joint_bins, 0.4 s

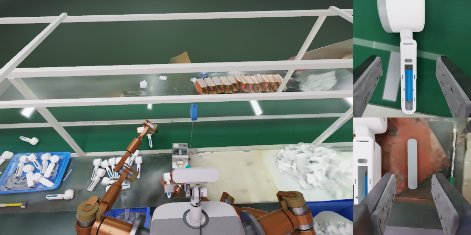R joints 163 -116 -123 -89 -16 116 45, 282 66 125, 38 3 -92, 8 -100 0, 25. L joints -5 83 -62 -52 -16 90 -45, 725 284 107, 33 7 -94, 19 -98 -1, 38. Camera -113 63 1297, 65 -1 -76, -3 -100 -1

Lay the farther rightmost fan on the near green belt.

done
